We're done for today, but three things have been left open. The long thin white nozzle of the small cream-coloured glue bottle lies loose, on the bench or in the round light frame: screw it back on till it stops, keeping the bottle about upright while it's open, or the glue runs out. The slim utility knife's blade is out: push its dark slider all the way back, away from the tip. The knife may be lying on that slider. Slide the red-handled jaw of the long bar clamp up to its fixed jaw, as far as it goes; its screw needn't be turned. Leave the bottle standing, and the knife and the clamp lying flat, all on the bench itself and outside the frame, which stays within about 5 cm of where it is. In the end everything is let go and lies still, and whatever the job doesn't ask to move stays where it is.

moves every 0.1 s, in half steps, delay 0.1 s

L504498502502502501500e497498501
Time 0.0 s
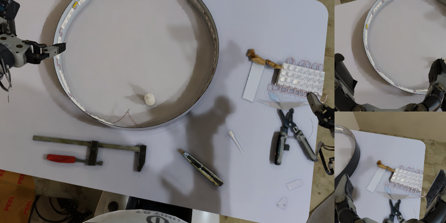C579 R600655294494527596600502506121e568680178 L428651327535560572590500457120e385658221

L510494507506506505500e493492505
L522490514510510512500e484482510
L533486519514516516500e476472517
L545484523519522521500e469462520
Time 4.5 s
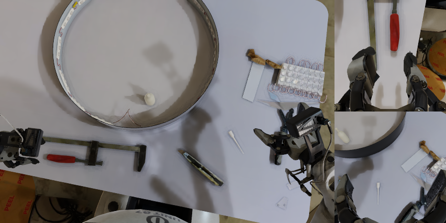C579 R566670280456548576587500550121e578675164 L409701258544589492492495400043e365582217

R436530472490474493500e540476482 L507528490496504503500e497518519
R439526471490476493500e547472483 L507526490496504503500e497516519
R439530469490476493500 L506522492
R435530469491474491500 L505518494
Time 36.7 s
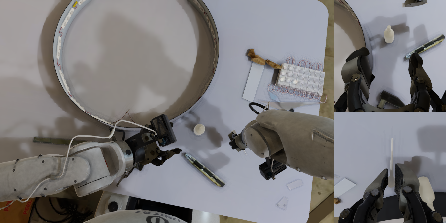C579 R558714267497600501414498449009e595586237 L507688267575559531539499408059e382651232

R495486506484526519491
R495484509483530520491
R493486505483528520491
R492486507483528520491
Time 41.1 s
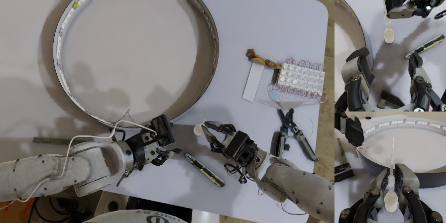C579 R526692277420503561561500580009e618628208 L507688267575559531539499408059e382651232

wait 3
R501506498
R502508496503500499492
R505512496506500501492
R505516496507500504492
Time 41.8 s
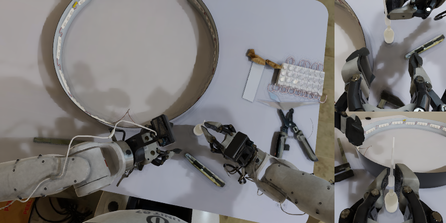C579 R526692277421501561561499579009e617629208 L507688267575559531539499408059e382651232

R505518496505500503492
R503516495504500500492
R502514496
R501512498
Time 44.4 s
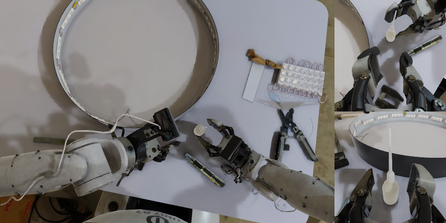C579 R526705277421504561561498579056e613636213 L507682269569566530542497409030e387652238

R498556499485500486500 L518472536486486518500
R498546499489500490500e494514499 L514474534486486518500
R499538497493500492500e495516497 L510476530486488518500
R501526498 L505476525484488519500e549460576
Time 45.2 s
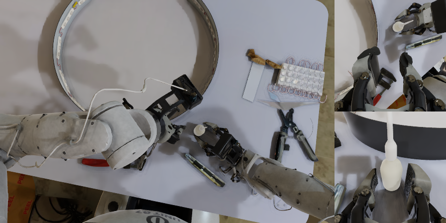C579 R526718277422517560561500579038e611639214 L509674276543588521559490420029e407645262

R500500500500500500469 L480478512486486520500e508392560
R498496499500500500469 L473478513486486520500
R499494497500500500469 L470480505484488519500
R496474498 L470480498482488518500e500420522
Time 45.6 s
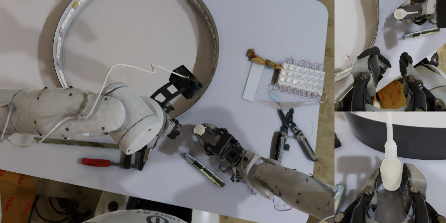C579 R526718276422517560561500579032e611639214 L505670276530595511567487427029e409628272

R496454500 L466480496484486519500e497420519
R475450501500498496490 L471484503488488514500
R458460499501498489490 L479488503490492511500
R437466495501498489490 L488494501495494506500
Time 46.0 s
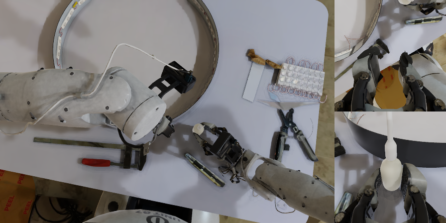C579 R523711277422520560561498579032e613635212 L499667274519598501574486434029e409616275

R438472493501500489490e498502504 L495498504
R454480494499498493490e497506501 Le495470502
R462484496500498496490 Le495464502
R466490496501500494490 L496498507
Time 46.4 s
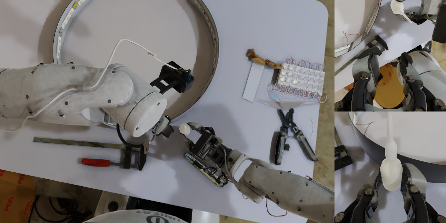C579 R514707276424525560560494580032e613634213 L498667274518598499575485436029e409612276

R462486494500498496490 L498500504
R471488496500498496490 L499500502
R478488500 Le496468500
R480490499499500497490 Le496460500
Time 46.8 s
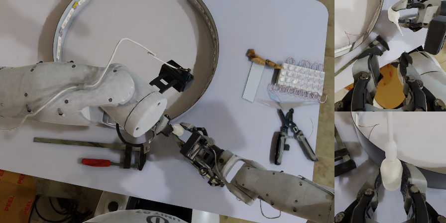C579 R508706275425528560560491579032e612635216 L498667274518598499575486436029e408609276

R483492498 L495500509
R485490499501500498490 L497500505
R485492499502498496490
R485492499 Le499468497
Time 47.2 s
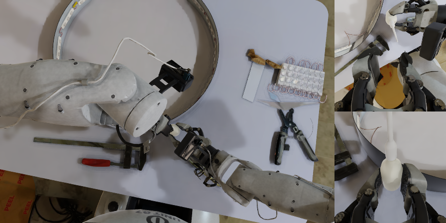C579 R505705275426530560560490579032e611635217 L498667274517599500575487436029e408604276

R487492498 Le499462497
R494496499 L496498507
R497496501 L498500504
hold
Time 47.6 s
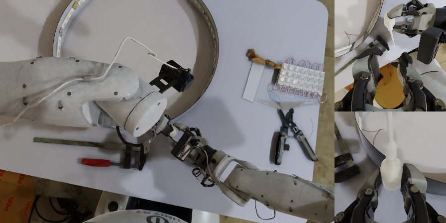C579 R503704275426530560560490580032e610635218 L498666274517599500575487436029e408600276

hold
L502510501502502501500
L504522500
L509538496503504504500
L510550494504504506500e529502510
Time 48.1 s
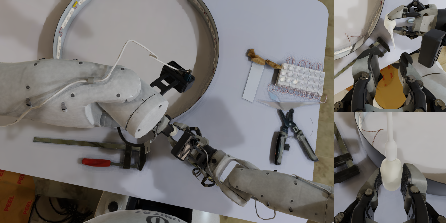C579 R503704275426530560560490580032e610635218 L499669275517599501575488435029e409601276

L507534495e521492506
L504530497503502504500
L508530502504504502500
L506534496503504504500
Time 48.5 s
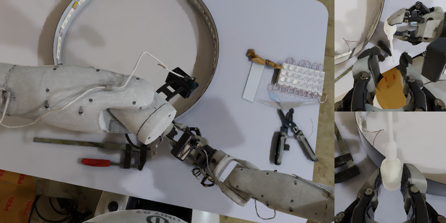C579 R503704275425530559559490580032e610635218 L500676274515599503574491433029e413601277

L504522497
L504518497501500503471
L504518500501500503471e513494502
L503518499499502502483e513492502
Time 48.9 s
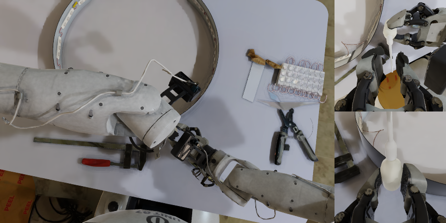C579 R503704275425530559559490580032e610635218 L501680274513599504573493432011e416603278

L502516501
R497496501 L500514500
R496494500 L500516500
R496494500 L498518499
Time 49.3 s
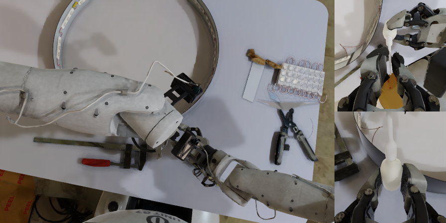C579 R504705275426531560560490580032e610635218 L502682274513599504572493431005e417602278

R494492499 L498514499
R491488500 L496512500e504492500
R491488500 L496512500e506490501
R490486502 L496512500
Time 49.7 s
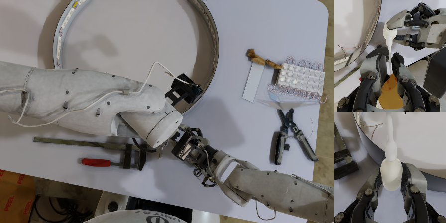C579 R504706275427532560560490579032e610635218 L502683274513599503573493432005e417602278

R490484502 L496512500
R490484502 L496512500
R490484502 L496512500507540504496
R490484502 L496512500511580505496
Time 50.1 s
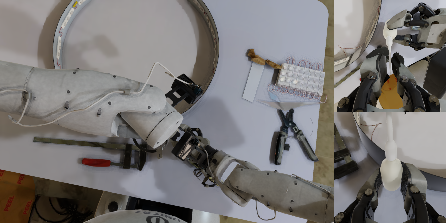C579 R505706275427533560560490579032e610635218 L503684274514599504568493427005e418600278

R488480501 L493508501514596507496
R487480500 L493508501514596507496
R488482501 L493506501512594506496
R488482501 L494506499512594508496
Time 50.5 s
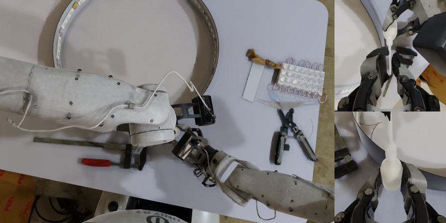C579 R505706275427533560560490579032e610635218 L503684274514599504508503400005e421593278

R490484502 L496506500512594506496
R490484502 L496508500512596506496
R490486502 L494508499512594506496
R490486502 L494508499512594506496
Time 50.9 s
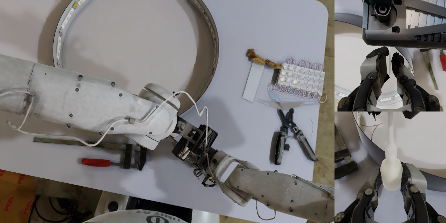C579 R505706275427532560560490579032e610635218 L503684273513599504441512420005e423589277

R491486500 L495508497512594506496e494518504
R491486500 L493508496512594506496e488528505
R491486500 L496508495511594505496
R491486500 L496508495510594507496
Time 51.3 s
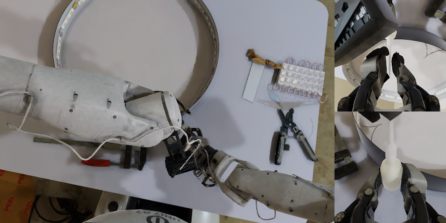C579 R505706275427532560560490579032e610635218 L503684274513599506405514471005e422590277

R491486500 L494506495510598507496e531436487
R491488500 L490506497513608509496e546414476
R491488500 L487506498515618510496e553408471
R489486499 L487504498517624511496e554418469
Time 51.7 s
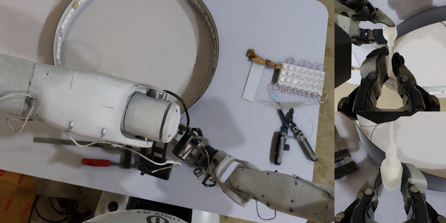C579 R505706275427532560560490579032e611635218 L503685273515599504408513536005e426581275

R489486499 L487504500519620512496e546436472
R491488500 L488502501515606510496
R493490501 L491504500514598507496
R493492501 L493504501512596506496
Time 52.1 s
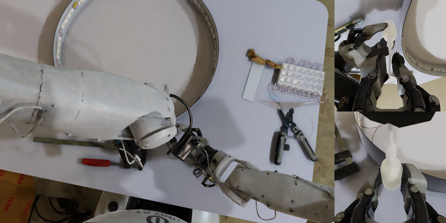C579 R504705275426532560560490579032e611635218 L502684273514599504456503590006e433570270

R495492502 L493506501508554506496
R495492502 L493504501503512504496
R496494503 L494504499
R497494501 L494506499
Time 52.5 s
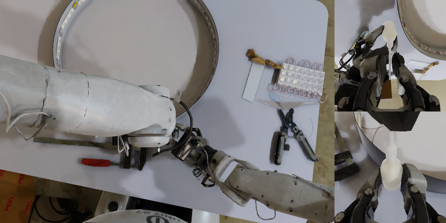C579 R504705275426531560560490580032e610635218 L502684273513599504496496600006e437567268

R497494501 L496506500
R497494501 L496506500
R497494501 L496506500
R497494501 L494506499
R497494501 L494506499
R497494501 L496506500
R497496501 L496506500
R497496501 L496506500
R497496501 L494506499
R497496501 L494506499
R497496501 L496506500503534504496
R497496501 L496506500507568504496
L494506499511578505496
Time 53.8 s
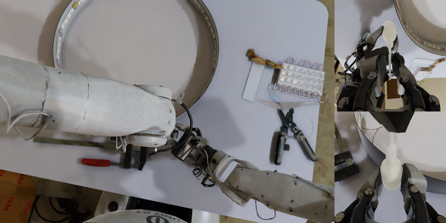C579 R504705275426531560560490580032e610635218 L502684273513599504506495600006e437566268

L494506499511578505495e608426416
L494506499506546505495e603432420
L486502506505518507495e559464451
L487504509
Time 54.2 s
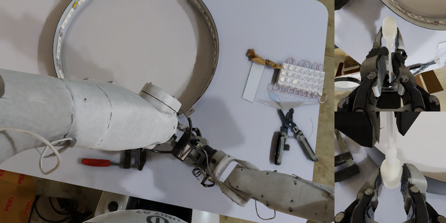C579 R503704275426531559559490580032e610635218 L503684272514599503552490585006e449557258

L487506507
L488506505
L488506505
L489506503
L489506503
L489506503
L489506503
L489506503
L489506503
L489506503
L489506503501500503521
L489506503501500503521
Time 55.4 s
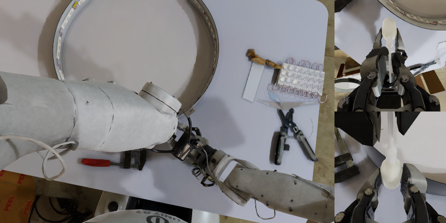C579 R503703275425530560559489580032e610635218 L503684273514599504553490584008e451556257

R503508499 L492506503501500503516
R513522502495504493490 L498504499
R511518501496504495490 L498502499
R507514499
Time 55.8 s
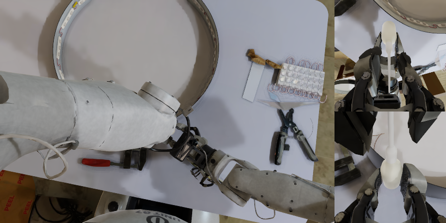C579 R502702275425528560559489580032e610635219 L501685274512599504553490584025e451557257

R507514499
R507514499 L498498499500498500500
R507514499 L498492499
R507514499 L495470497498494499500e507470463
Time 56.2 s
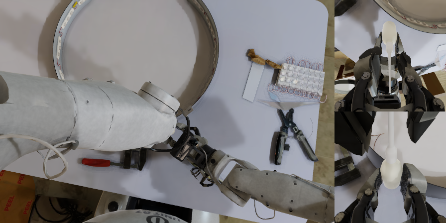C579 R502702275425528560559489580032e610635219 L501685274512599504552490585025e451556256

R507514499 L493448496498490499500e501456449
R507514499 L490432502502488501540
R505512498 L491426500500486500540
R505510498 L496440498501488498534
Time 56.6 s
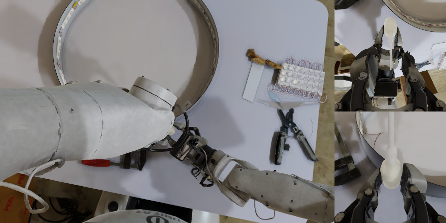C579 R502702275425529560560490580032e610635218 L499675273512599503545492589046e449549249

R513510500 L496440500499482497515
R524512501497500501490 L491434495496476498505
R549518505496500503490 L496442500498478499500
R568522508495502506490 L498460499500482500500
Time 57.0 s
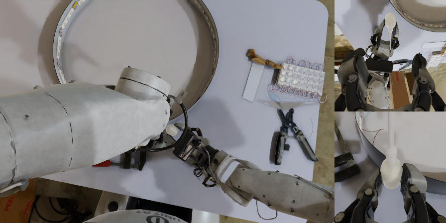C579 R505704275425529559559491580032e611635217 L498663272512599503531493595069e443543242

R561520509 L500478500501488498500
R559522508498502504490 L502488501
R564522506496500507490 L499494497
R563524508496502503490e514502469 L499496497498498499500
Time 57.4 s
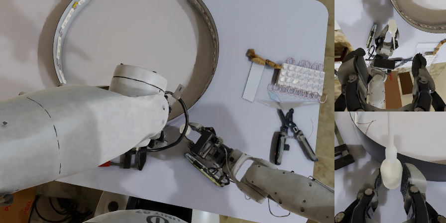C579 R516707276423527558559496580032e614633212 L498658272513599505524492597069e442541238

R550530503496502503490e506510476
R543536504496502503490
R529542504
R513536502
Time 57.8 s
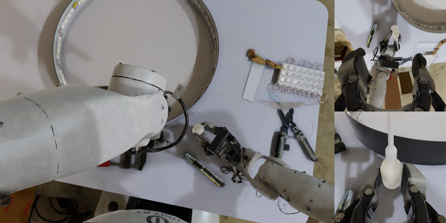C579 R526713276423527558560499580032e615634209 L498658272513599504524493597069e441541238

R499526497
R501520498
R502512501
R502508501
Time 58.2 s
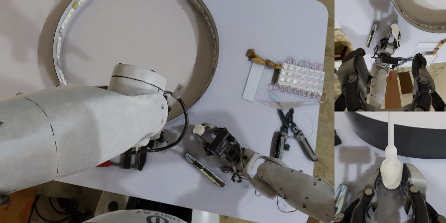C579 R526717276423527558560500580032e614636210 L498658272513599504524493597069e441541238

R502506501500500500534
R500504500500500500534
R500502500500500500529
R501502498500500500510
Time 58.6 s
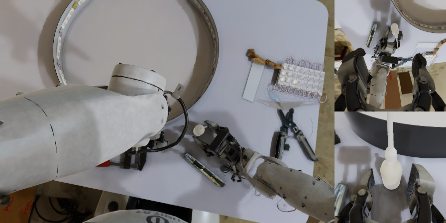C579 R526718277423527558560499580059e614637210 L498658272513599504524493597069e441541238

hold
hold
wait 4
R510494494
R518488487
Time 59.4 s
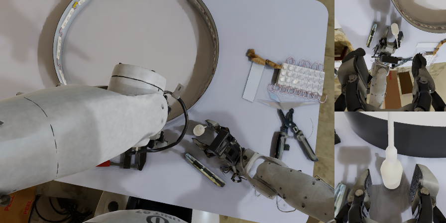C579 R526718276423527558560499580064e614637209 L498658272513599504524493597069e441541238

R535474475
R542464470
R533472479
R522470487
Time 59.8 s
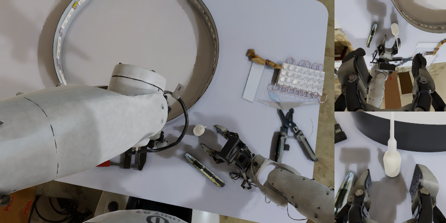C579 R533714271423527558560499580064e618632203 L498658272513599504524493597069e441541238

R518466487
R520468488
R514474489
R511478492
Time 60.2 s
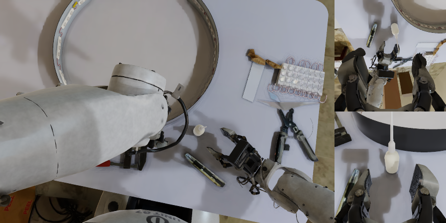C579 R537708269423527558560499580064e620628198 L498658272513599504524493597069e441541238

R506488496
R504490497
R502488496
R504486497
